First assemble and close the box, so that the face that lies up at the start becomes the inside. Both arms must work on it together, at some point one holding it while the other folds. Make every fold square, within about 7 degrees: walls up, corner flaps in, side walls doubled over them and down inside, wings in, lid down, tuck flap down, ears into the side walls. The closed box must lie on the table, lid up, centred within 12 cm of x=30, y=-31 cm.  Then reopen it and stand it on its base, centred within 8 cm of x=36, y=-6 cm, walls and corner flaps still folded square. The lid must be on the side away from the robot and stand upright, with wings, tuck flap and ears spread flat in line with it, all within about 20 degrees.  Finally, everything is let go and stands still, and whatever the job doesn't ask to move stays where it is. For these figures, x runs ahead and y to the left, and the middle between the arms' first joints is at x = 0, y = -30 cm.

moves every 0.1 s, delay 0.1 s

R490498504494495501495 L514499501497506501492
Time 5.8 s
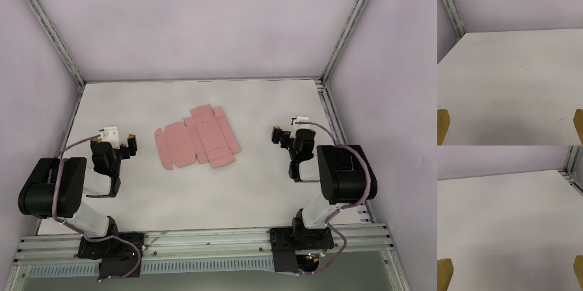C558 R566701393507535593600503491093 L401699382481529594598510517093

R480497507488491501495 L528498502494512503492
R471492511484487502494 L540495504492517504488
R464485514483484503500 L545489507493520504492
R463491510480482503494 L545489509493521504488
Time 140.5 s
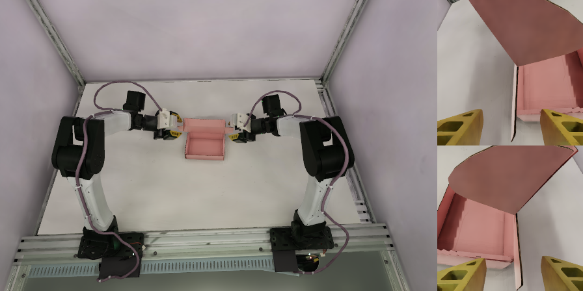C558 R505700389415550520502466594041 L462700391586547518501534406042

R496501506502502498489 L504506503502498502488
R497501506502502499489 L503507501501498503488
R497501506502502499494 L503507501500498503493
R497502505502502499500 L503508500500498503500
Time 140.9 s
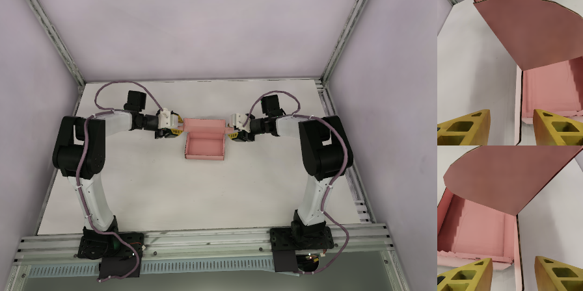C558 R505701389416550520502466594031 L462700392586547519502535406031

R497502504 L503507500
R498502503 L502506499
R499502502500501499489 L500504499500499501490
R500502501500501499489 L500502500500499500490
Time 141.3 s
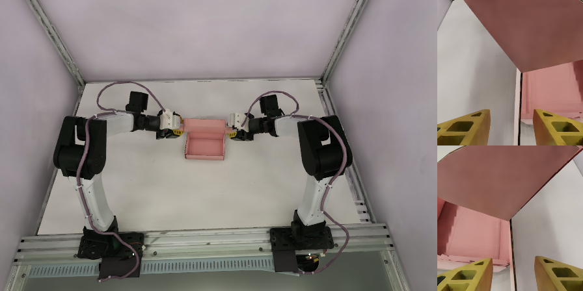C558 R504701390416550522503464593028 L463701392585548520502535406028

R500501500500500500495 L500501500500500500494
hold
hold
hold
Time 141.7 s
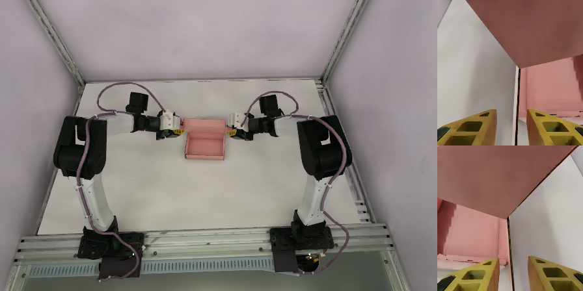C558 R504701391417550523504464593020 L463702392585549521503535406021

R500500498500500500490 L500499500500500500490
R500500498500500500490 L500499500500500500490
R500500499500500500495 L500499500500500500494
hold
hold
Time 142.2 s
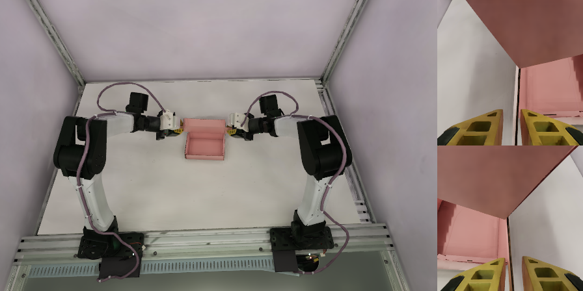C558 R504701391417550523504464593010 L463702392585549521503535406011

hold
R500500498499500500490 L500499500500500500490
R500500498499500500490 L500499500500500500490
hold
hold
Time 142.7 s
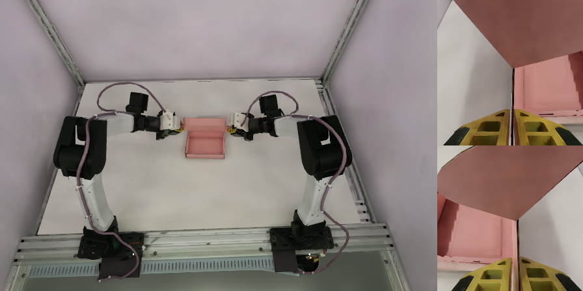C558 R504701391417550523504465593001 L463702392585549521503535406001

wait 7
R500500498499506502500 L500499498499494498500
R500500498498512504500 L499500497498487495500
R500500498497517506500 L499500494497482493500
R501500498496520508500 L500498494496478493500
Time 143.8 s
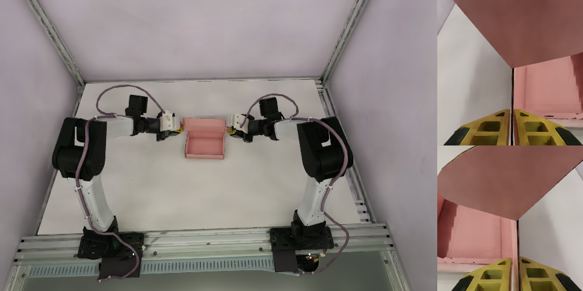C558 R504701390417549527510464593001 L463702391585546526509535407001

R501499500495522509500 L500498495495476492500
R501499500495523509500 L500499496494475492500
R501499500495524509500 L500498496494475492500
R501499500495524509500 L500498496494474492500
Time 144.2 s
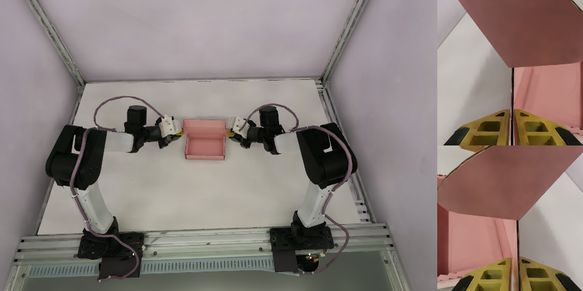C558 R504701388420544541529468590001 L463702388581542541530531410001

R501499500495524509500 L500499495495474492500
R501499500495524509500 L499499495495474492500
R501499499495524508500 L499498495495474492500
R501499498495524508500 L499498493495475492500
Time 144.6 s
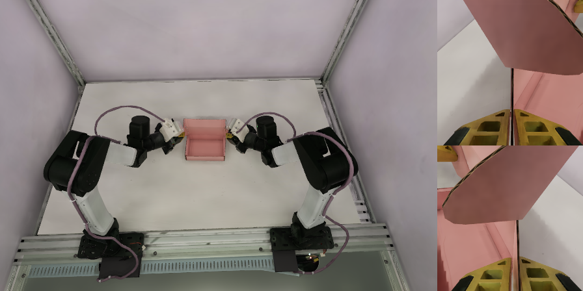C558 R503701387428540556550474583001 L464702387572539558552525419001

R501499498496524508500 L499498492496475492500
R501500498496524508500 L499499492496475492500
R502499498496524508500 L499499491497475493500
R502500497496524508500 L498499490497476493500
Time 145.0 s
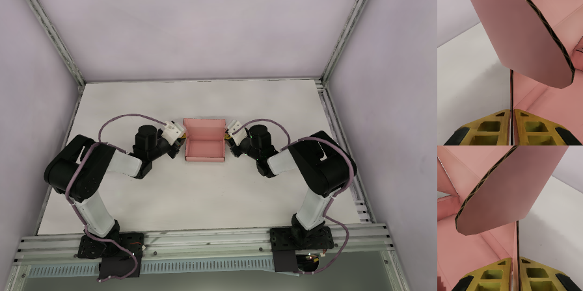C558 R503701386439538570569481570001 L465702386558537573572518434001

R502500496496524507500 L498499489497476493500
R503500496496524507500 L498499489497477494500
R504500498497518505500 L497499491498484496500
R505500499498511504500 L497499492499491497500
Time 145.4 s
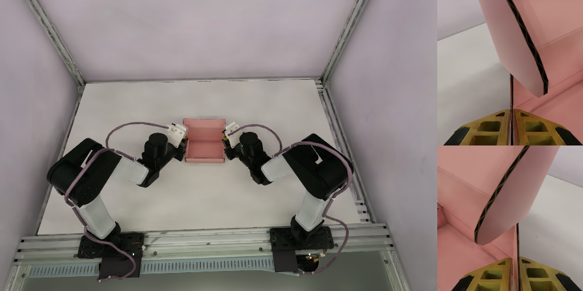C558 R502701384453537580583487554001 L465702384541536584587512452001

R505500501499506502500 L496499494500496499500
R505500501499505502500 L496499494
R504500501499504502500 L496499494
R504500501499504502500 L497499494
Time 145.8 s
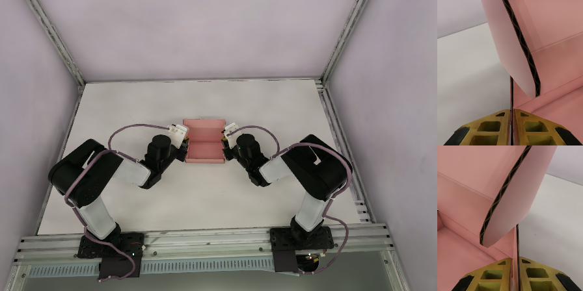C558 R502701384456537582585488551001 L465702383538536585589511456001

R505500501499503502500 L498499495
R505500501499503501500 L498499498
R505500501 L498499499
R504500501 L498499500
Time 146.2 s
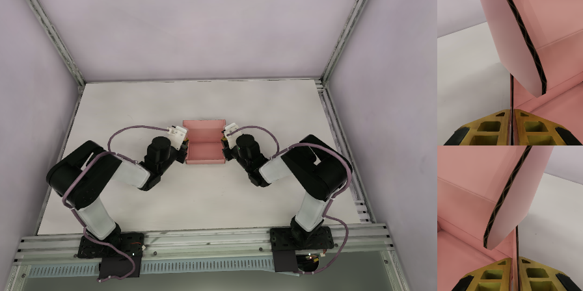C558 R502701384456537582586489550001 L465702382538536585589511456001

R504500501 L498499501
R503500501 L498499501
R503500501 L498499501
R503500501 L499499501
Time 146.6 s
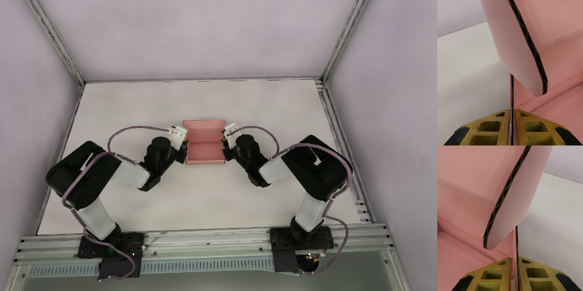C558 R502701383457537582586490550001 L465702382538536585589511456001

R503500501 L498499502
R503500501 L499499501
R502500501
R502500502
R502500501
R502500501
R502500501
R502500501
R502500501
R502500501
R502500501
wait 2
R500500501501506501500 L500500501500494498500
R499501501501512503500 L501500501501488496500
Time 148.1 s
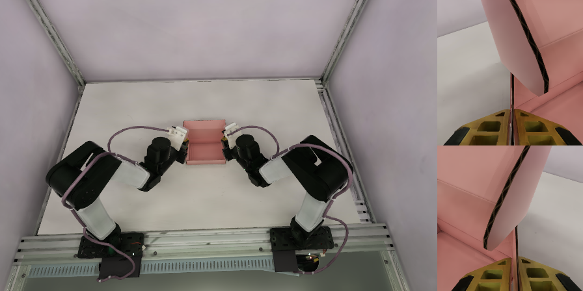C558 R502701383457537583587490549001 L466702381538536585589511456001

R499501501501517504500 L500500502501482495500
R497501502502518505500 L499500505502478494500
R496501504502519505500 L498500507502477494500
R495501506502520506500 L498500509502476494500
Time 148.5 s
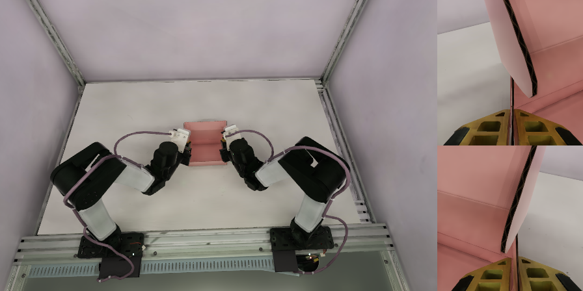C558 R502701382469535588593493535001 L467702380527534590595508468001

R495501507502520506500 L497500509502476494500
R496501506502520506500 L497500509502476493500
R495501506502520506500 L497500509502476493500
R495501505502520506500 L497499508502475493500
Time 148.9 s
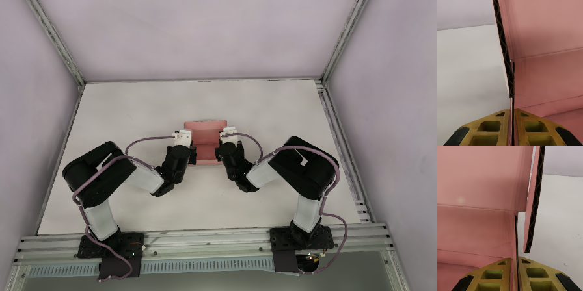C558 R502701383486533594599497516001 L468702380511532594599503487001

R495501505502514505500 L496500508501481495500
R496501504501508503500 L495499507501487497500
R496501503501504502500 L494499506501492499500
R495501504501503502500 L494499506501493499500
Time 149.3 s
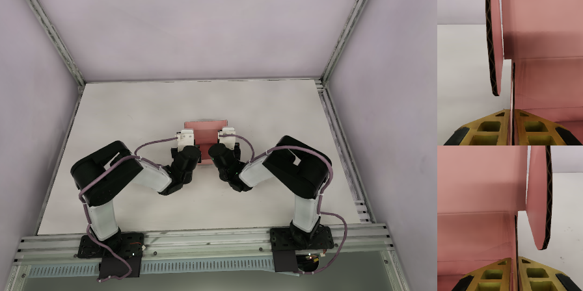C558 R502701383497532595600500503001 L469702381501531595600499500001

R495501504 L494499506501493499500
R495501505 L494499506501493500500
R496501504 L495499506501494500500
R498501502 L496499504501496500500
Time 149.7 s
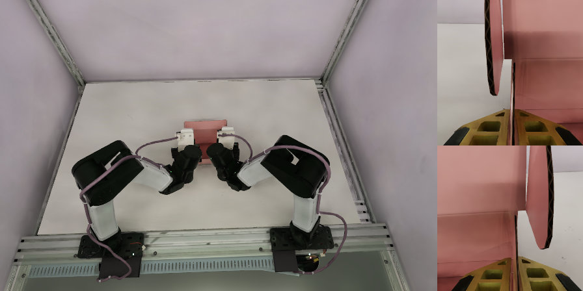C558 R501701384499531595600502501001 L468702381498531595600498503001

L496499503
L497499502
L497499502
L497499502
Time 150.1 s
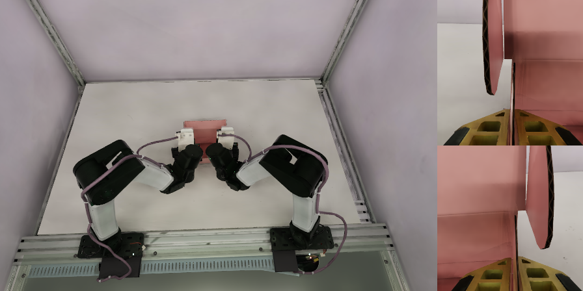C558 R501701384499531595600502500001 L468702382496531595600498505001

L497499502
L497499502
R498500502500499499500 L499499504
R497500504500498499500 L500499506501500500500
R497499504 L500499505
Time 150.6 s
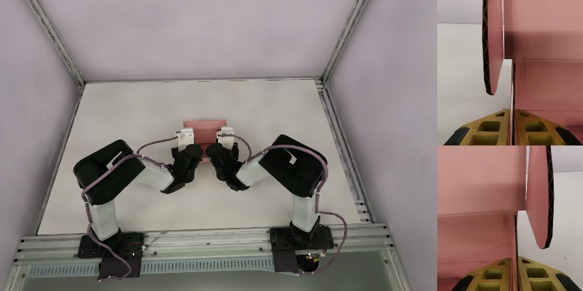C558 R501702384499531595600502500001 L468702382495531595600498505001

R497499503 L500499504
R498499503 L501499503
R498499503 L501499503
R498499503 L501499503
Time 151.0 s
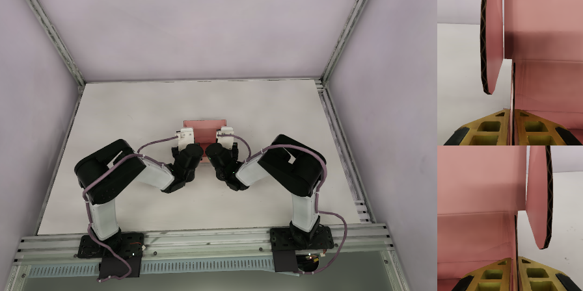C558 R501702384499531595600502500001 L468702383495531595600498506001

R498499503 L501499502
R498499502 L501499502
R498499502 L501499501
R498500501 L502499501
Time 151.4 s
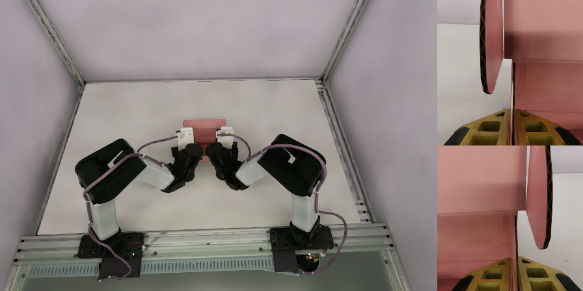C558 R501701385499530595600502501001 L468702383495530595600497506001

L502499500
L502499500
L502499500
L502499500
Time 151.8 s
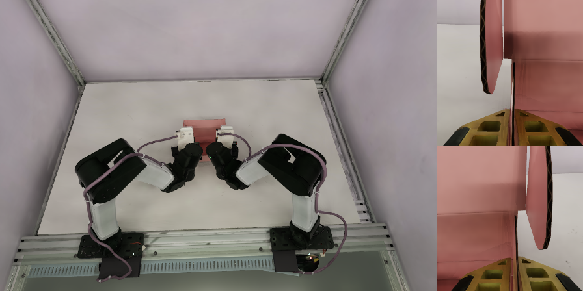C558 R501701385498531595600502501001 L468702383495530595600498506001

L502499499
L502499499
L502499499
L502499499
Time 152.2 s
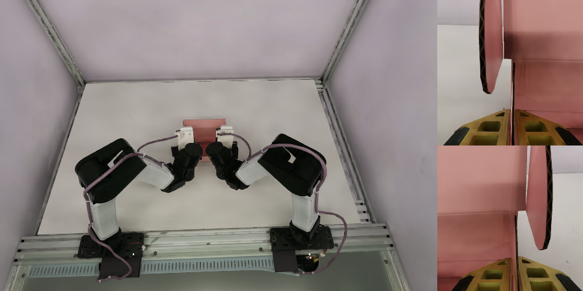C558 R500701385498531595600502501001 L468702383495530595600498506001

hold
hold
hold
hold
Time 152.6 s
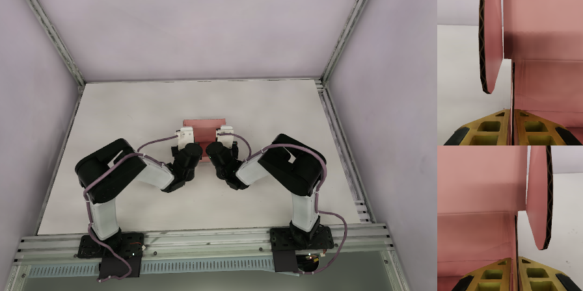C558 R501701385498531595600502501001 L468702383495530595600498506001

hold
hold
hold
hold
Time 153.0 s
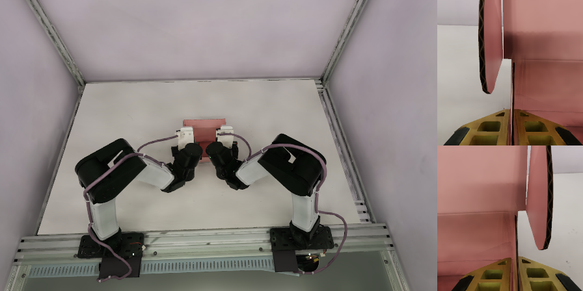C558 R501701385498531595600502501001 L468702383495530595600498506001

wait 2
R498499501 L502499501500501500500
R497500502500498500500 L503499503500502500500
R498500502 L503499503
R497499502 L503499502
R497499502 L503499502
R497499501 L503499502
R497499501 L503499502
R497499501 L502499502
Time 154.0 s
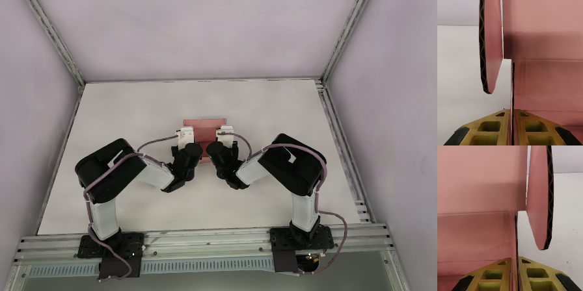C558 R501702385498531595600502502001 L468702383495530595600499505001

R497499501 L503499502
R498499501 L503499501
R498499500 L503499500
L503500500
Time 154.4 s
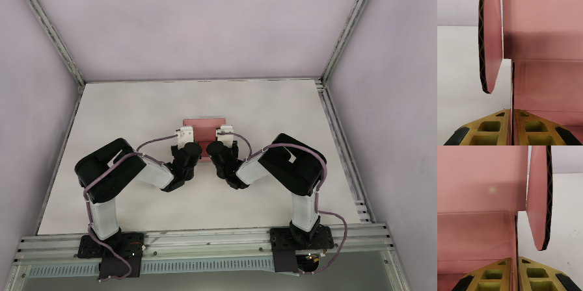C558 R500702386497531595600501502001 L467702384496530595600499505001

L503500500
L503499500
L503500500
L503500500
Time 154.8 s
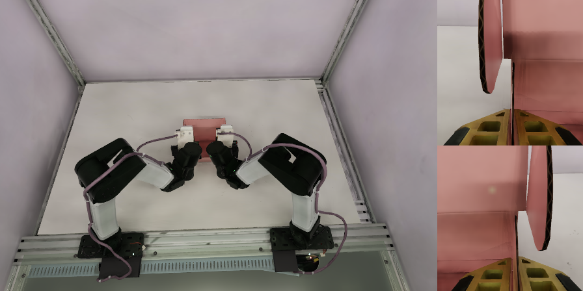C558 R500701386497531595600501502001 L468702384496530595600499505001

L503500500
L503500500
L503500500
L502500500
hold
R499500500500500501514 L501500500500500499514
R499500500500500501509 L501500500500500499509
R500500501500501501505 L500501499500500500506
L495506497498499503500
L493509496497499504500
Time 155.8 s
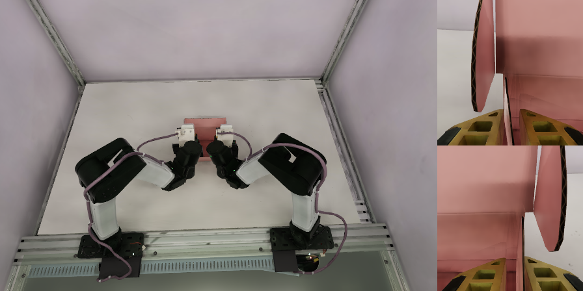C558 R500701386497531595600502503009 L470700385498528596600495503010

R502501500 L493509496497499504500
R502501500 L494509496497499504500
R502501500500501500508 L494509496497499504508
R502500500500501500508 L494508496497499503508
R502500500 L494507497498499503500
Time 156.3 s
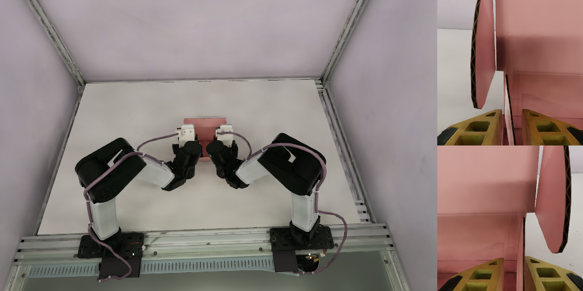C558 R500701386497531595600502503014 L469701385498529596600496503015

L496504498
L497501499
hold
R502500499500501499509 L498499500501499500509
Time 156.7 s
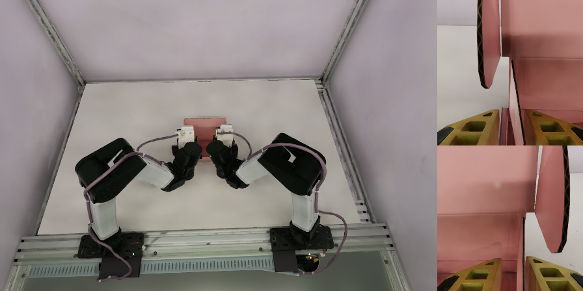C558 R500701386497531595600502503016 L468702384497531595600498503017

R501500499500501499509 L499498500501499500509
R501500499500500499505 L499498501501499500505
L499498501
hold
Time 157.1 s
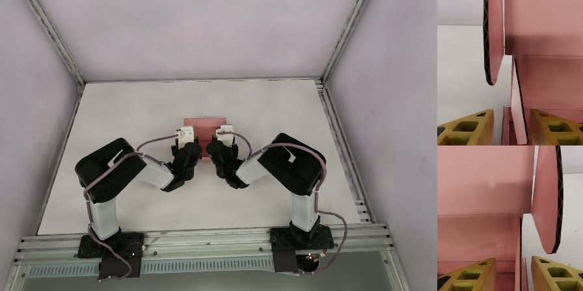C558 R500701386498531595600502502025 L468702384497530595600498504025

hold
hold
hold
hold
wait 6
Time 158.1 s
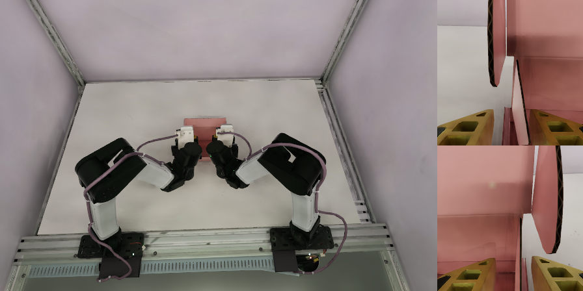C558 R500701386498531595600502502025 L468702384496530595600498505025

hold
hold
hold
L501500500500500500492
L501500500500500500492
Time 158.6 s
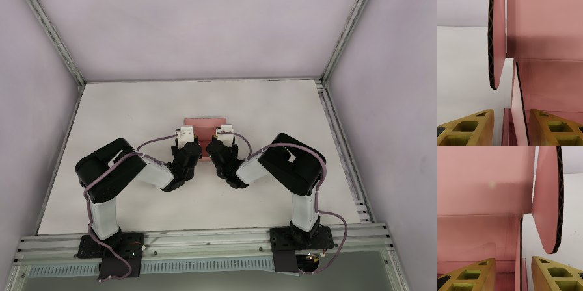C558 R500701386498531595600502502025 L468702384496530595600498505024

L500500500500500500495
hold
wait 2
L500500500500500500491
L500500500500500500491
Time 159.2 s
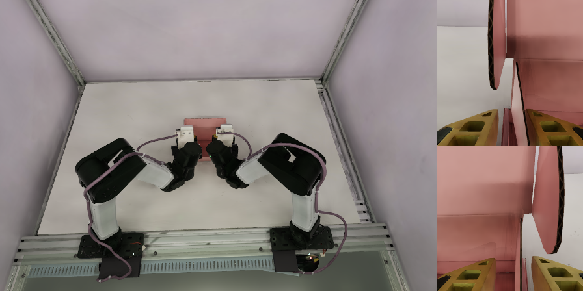C558 R500701386498531595600502502025 L468702384496530595600498505016

hold
hold
hold
hold
L500500500500500500491
